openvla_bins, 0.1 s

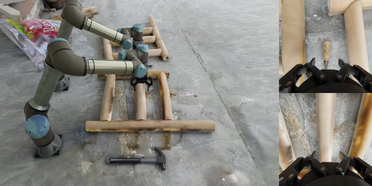R 14 -16 1444, 0 86 51, 100 0 1, 88. L -22 -270 1757, -3 71 71, 0 -71 71, 88. Camera 1119, 0 -71 -71

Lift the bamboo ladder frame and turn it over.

128 128 128 129 128 128 255 128 128 128 128 128 128 255
